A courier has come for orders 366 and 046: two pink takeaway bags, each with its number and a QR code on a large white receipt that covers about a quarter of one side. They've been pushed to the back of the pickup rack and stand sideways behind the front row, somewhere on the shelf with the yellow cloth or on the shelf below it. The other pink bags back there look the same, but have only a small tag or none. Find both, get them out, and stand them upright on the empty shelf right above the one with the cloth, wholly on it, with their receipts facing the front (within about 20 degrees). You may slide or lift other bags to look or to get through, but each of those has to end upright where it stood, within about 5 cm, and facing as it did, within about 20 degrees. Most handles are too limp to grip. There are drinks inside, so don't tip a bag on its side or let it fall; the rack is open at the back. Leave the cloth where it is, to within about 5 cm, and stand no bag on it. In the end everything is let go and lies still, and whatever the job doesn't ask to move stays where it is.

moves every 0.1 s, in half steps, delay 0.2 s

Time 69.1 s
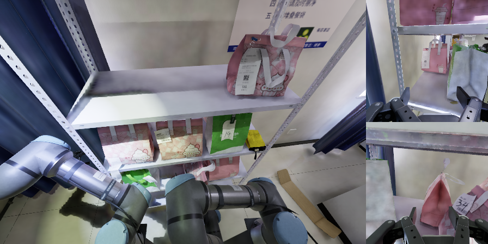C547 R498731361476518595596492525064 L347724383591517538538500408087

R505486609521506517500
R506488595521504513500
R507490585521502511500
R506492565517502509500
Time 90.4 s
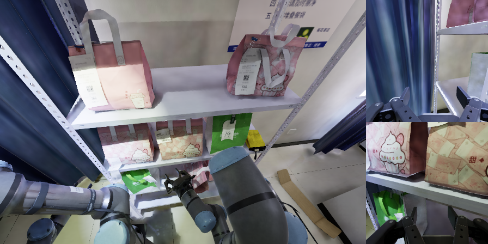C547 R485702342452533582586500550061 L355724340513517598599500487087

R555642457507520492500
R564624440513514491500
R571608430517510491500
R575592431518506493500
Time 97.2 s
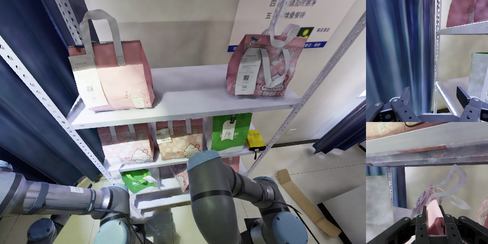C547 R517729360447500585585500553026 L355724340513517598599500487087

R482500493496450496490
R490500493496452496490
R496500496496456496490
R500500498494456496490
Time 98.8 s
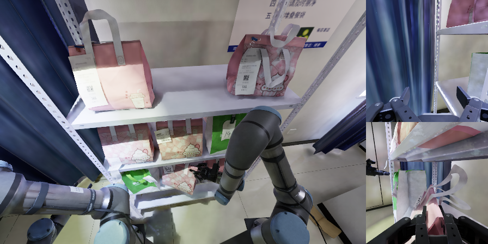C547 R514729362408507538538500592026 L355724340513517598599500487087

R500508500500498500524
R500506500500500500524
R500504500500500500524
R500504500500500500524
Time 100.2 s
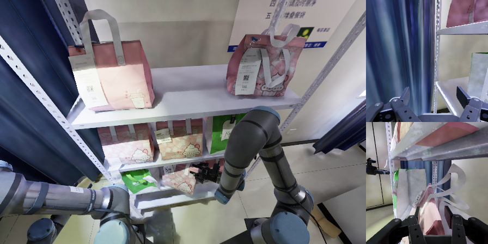C547 R516731362409507540540500592050 L355724340513517598599500487087

R528500502502528502500
R522500505502532502500
R520500507502532502500
R517500509502534502500
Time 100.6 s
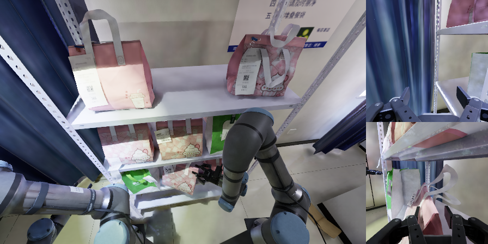C547 R520731362413507550550500587050 L355724340513517598599500487087

R515502511502534504500
R513502513502534504500
R511502515502536504500
R509502517502536502500
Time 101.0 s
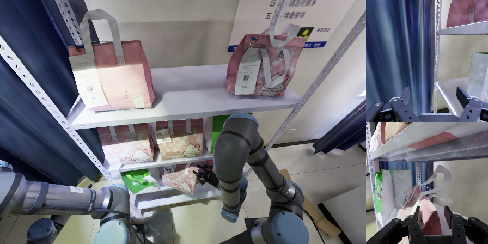C547 R522731363421505561561500579050 L355724340513517598599500487087

R509500517504536502500
R509500517504538502500
R509500517504536502500
R507502518504536502500
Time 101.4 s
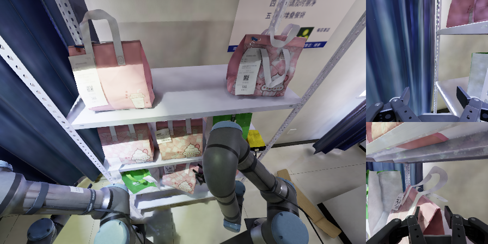C547 R523731365430504571571500570050 L355724340513517598599500487087

R507502520502534502500
R504502524502534502500
R504502526500532502500
R504500528500532500500
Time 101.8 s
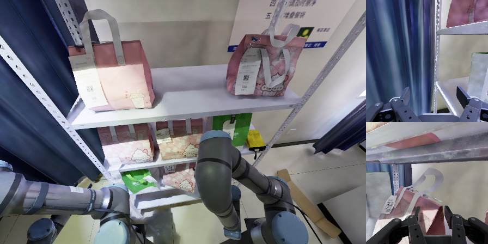C547 R524731367443502582582500557050 L355724340513517598599500487087

R502500530500532500500
R502498532500532500500
R502498538500532500500
R501498544500532500500
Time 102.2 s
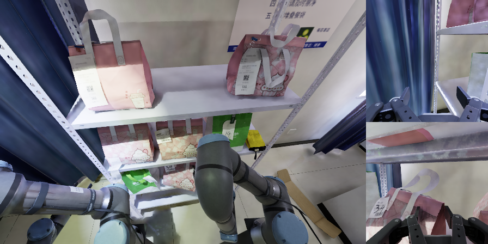C547 R524731371454502589589500546050 L355724340513517598599500487087

R501498550500530500500
R500498556500530500500
R501498552500526500500
R499498546500520500500
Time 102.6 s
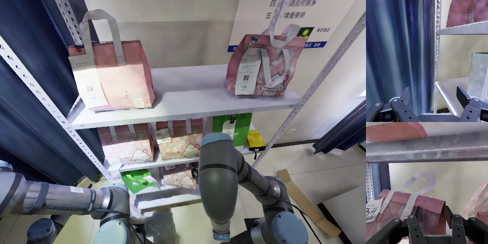C547 R524731376466502594594500534050 L355724340513517598599500487087

R500498532500514500500
R501498520500508500500
R499500510
R500500506
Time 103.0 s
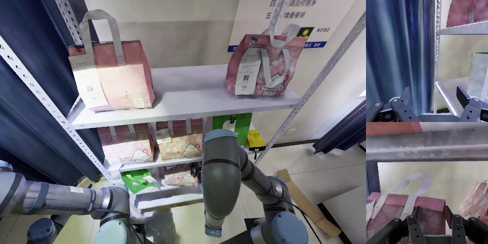C547 R524731381474502596596500526050 L355724340513517598599500487087

hold
hold
hold
hold
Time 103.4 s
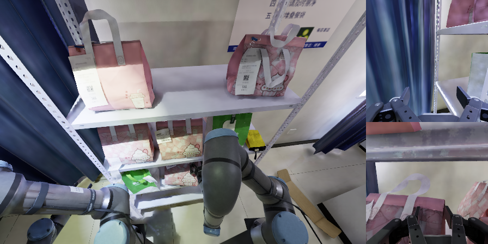C547 R524731382475502597597500525050 L355724340513517598599500487087

R500500496
R501500490
R501498480
R502498470502500500500
R502500464
R503500460
R503500458
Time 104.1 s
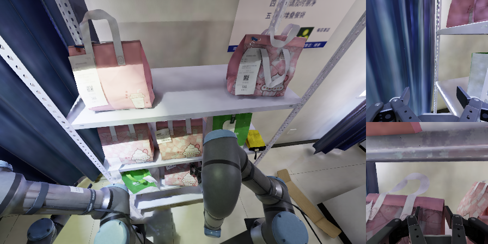C547 R524731379475502597597500525050 L355724340513517598599500487087

R503500458502498500500
R503500458502496500538
R503500458502496500538
R501500458502496500538
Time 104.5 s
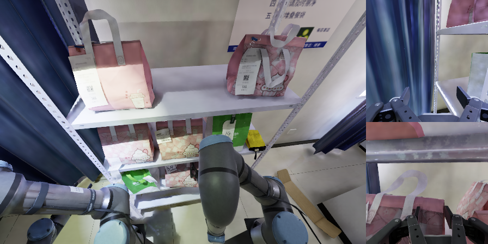C547 R525731375474501597597500526050 L355724340513517598599500487087

R501500458502496500538
R499500456502494500525
R499500456500492500510
R497502452500490500500
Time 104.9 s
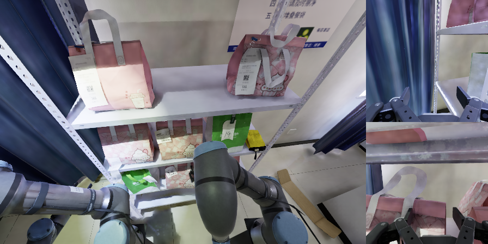C547 R525731370473500596596500527088 L355724340513517598599500487087

R497502450500488500500
R497502448500486500500
R495502448500486500500
R497500456500488500500
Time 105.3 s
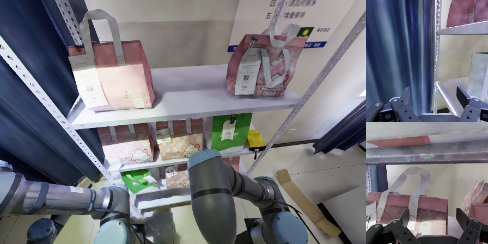C547 R524731364469500595595500531088 L355724340513517598599500487087

R498500466500490500500
R500500476500494500500
R499500486
R501500492
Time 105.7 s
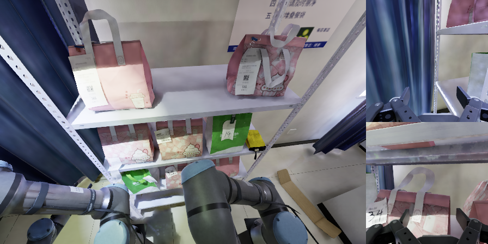C547 R524731359464500593593500536088 L355724340513517598599500487087

hold
hold
hold
hold
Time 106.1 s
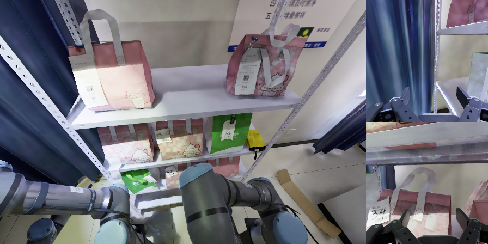C547 R524731358463500593593500537088 L355724340513517598599500487087

hold
hold
hold
hold
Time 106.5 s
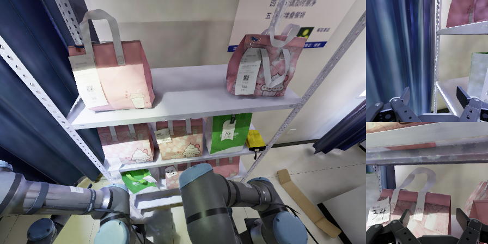C547 R524731358463500593593500537088 L355724340513517598599500487087

hold
hold
hold
hold
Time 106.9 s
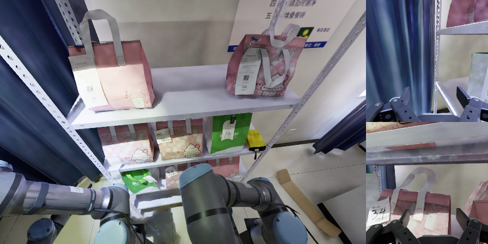C547 R524731358463500593593500537088 L355724340513517598599500487087

hold
hold
hold
hold
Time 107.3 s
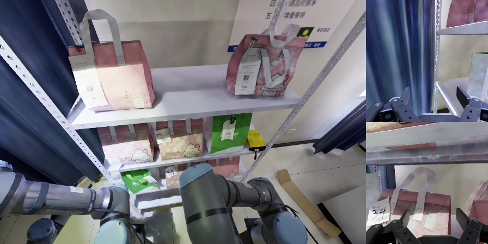C547 R524731358463500593593500537088 L355724340513517598599500487087

done
